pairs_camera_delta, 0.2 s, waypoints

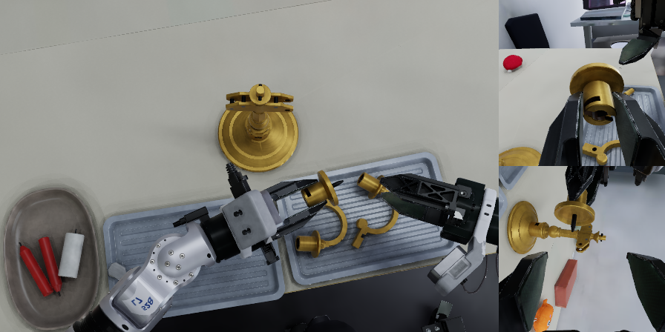R 156 28 673, -92 -27 29, -21 -28 -94, 62. L 72 33 698, 90 -39 20, 42 90 -13, 22. Camera 822, 0 -23 -97

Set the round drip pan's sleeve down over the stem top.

R: position x=+0 y=+0 z=+0 grip=-1 | L: position x=+13 y=-3 z=-8 rotation rx=+2.5 ry=+2.7 rz=-1.2 grip=-15
